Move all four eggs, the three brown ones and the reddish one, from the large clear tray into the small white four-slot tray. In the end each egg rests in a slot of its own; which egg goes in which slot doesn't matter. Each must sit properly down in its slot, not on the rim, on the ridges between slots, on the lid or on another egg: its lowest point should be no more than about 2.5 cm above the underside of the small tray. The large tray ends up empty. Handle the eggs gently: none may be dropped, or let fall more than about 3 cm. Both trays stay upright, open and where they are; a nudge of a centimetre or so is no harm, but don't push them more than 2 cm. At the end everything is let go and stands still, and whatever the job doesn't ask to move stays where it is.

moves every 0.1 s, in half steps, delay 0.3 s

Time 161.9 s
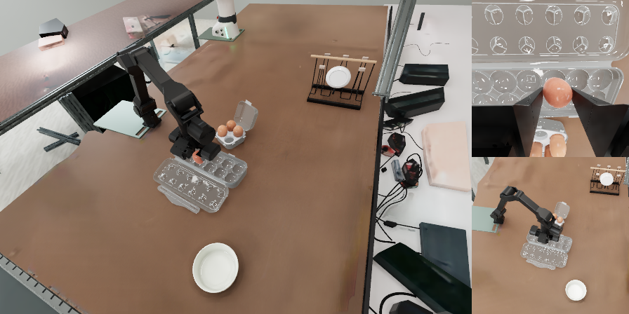C549 R450651383499600504417497555041

R500488500
hold
hold
hold
hold
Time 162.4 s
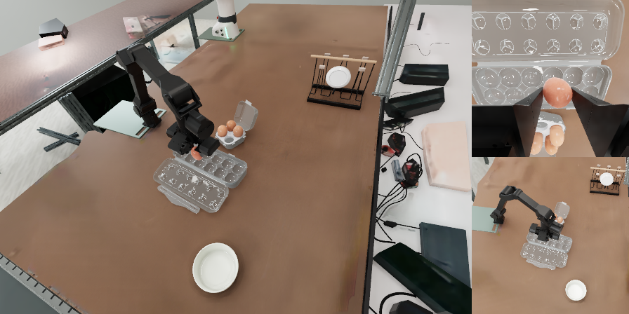C549 R450646383499600504417497555041

R518494511500492500500
R563484542500474500500
R607472584500452500500
R625464615500440500500
R608468620500444500500
R570478585500462500500
R528492537500484500500
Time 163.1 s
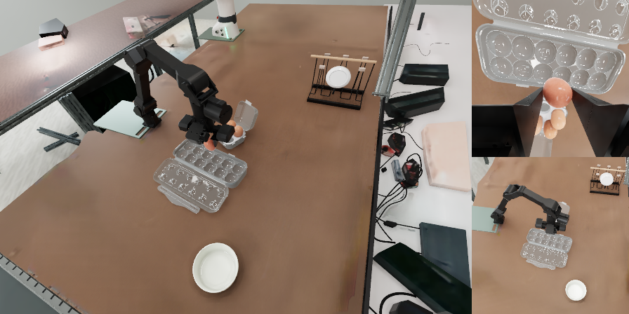C549 R465642394499600503406498535041

R506500505
hold
hold
hold
hold
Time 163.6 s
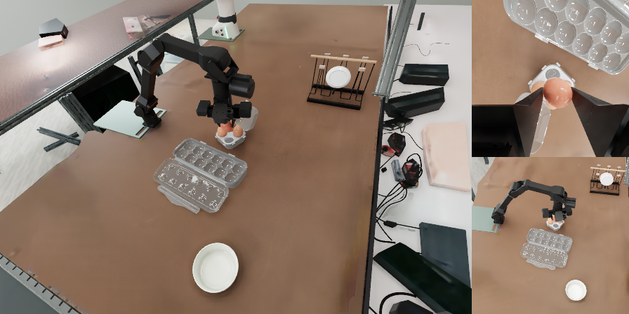C549 R477638408498600503401497513041

R499512498
R501524498
R501530498
R502528499
R500530500
R500530500
R500528500
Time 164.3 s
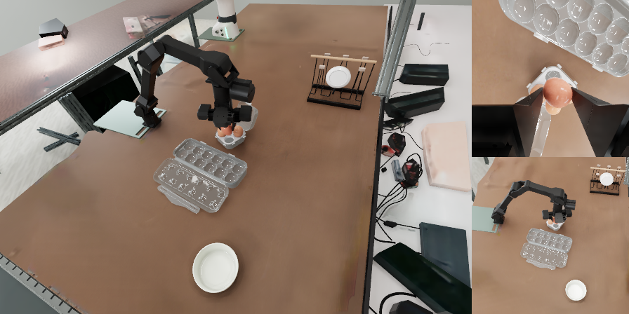C549 R477643408498600503401497513041

R500530500
R500518500
R500514500
R500516500
R500514500
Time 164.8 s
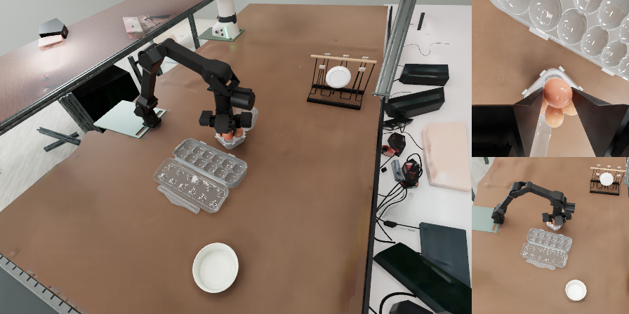C549 R477650408498600503401497513041

R500510500
R500504500500500500514
R500502500500500500508
hold
R500500500500500500493
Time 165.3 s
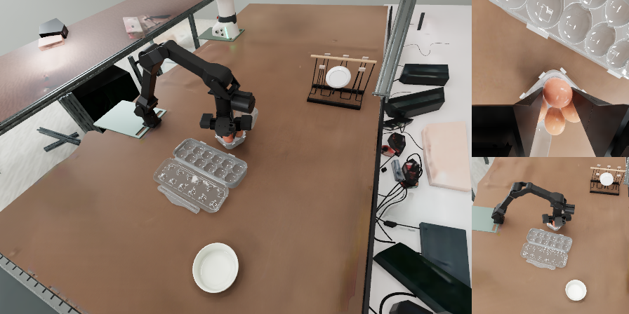C549 R477652408498600503401497513043

R500500500500500500505
hold
hold
hold
R500488500
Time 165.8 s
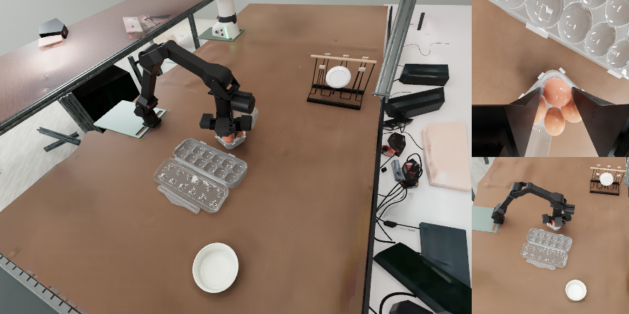C549 R477653408498600503401497514049

R500476500
R500468500
R500472500
R500472500499500498521
R500472500499500498521
R500480500500500500511
R502492499
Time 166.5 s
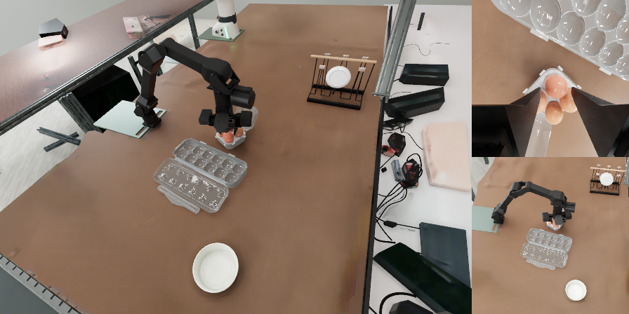C549 R477647408498600503401497514054

hold
hold
hold
hold
R497462503498500494500
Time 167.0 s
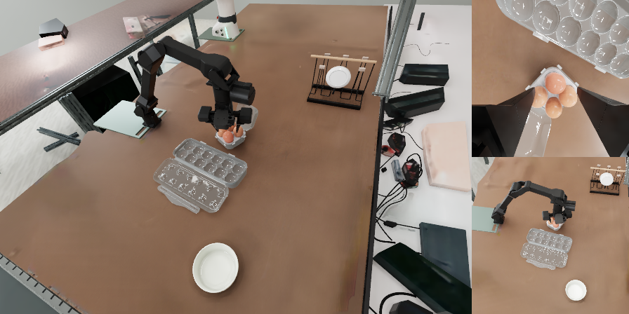C549 R477644407498600503401497514068

R484396509493500483500
R476376511490500480500
R483428507495498489500
R494484502
hold
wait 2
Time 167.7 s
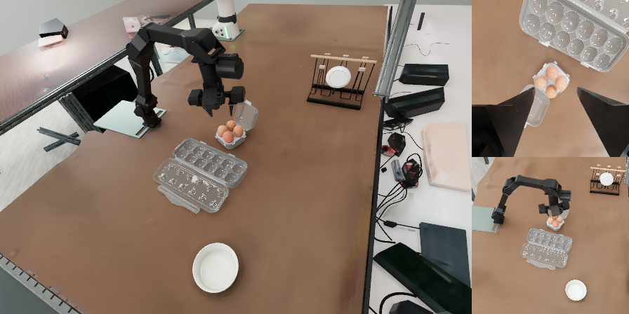C549 R474626409507600499401507513068

hold
hold
hold
hold
hold
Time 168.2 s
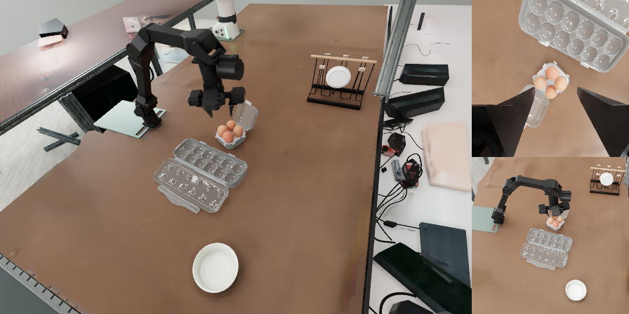C549 R474627409507600499401507513068

hold
hold
hold
hold
hold
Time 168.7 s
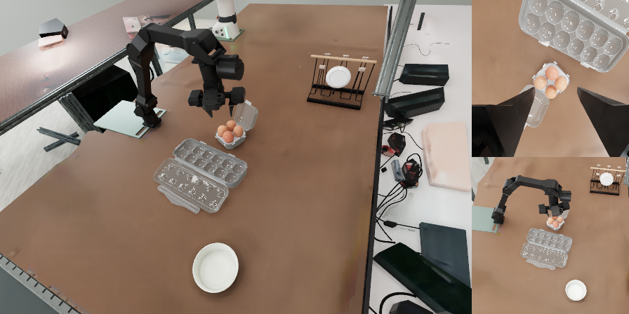C549 R474627409507600499401507513068

hold
hold
hold
hold
hold
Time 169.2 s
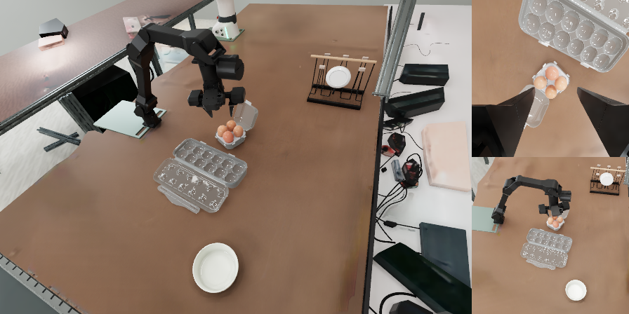C549 R474627409507600499401507513068

done
